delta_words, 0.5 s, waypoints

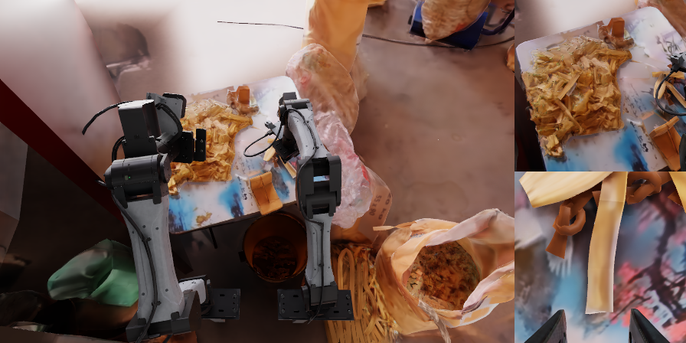R 103 905 550, 0 100 0, 81 0 59, 39. L -174 575 409, 8 63 77, 99 1 -11, 98. Camera 974, 0 88 48, 100 0 0

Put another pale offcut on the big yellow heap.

R right 2 down 56 away 4 tipnear 1 open 1 L left 1 tipnear 1
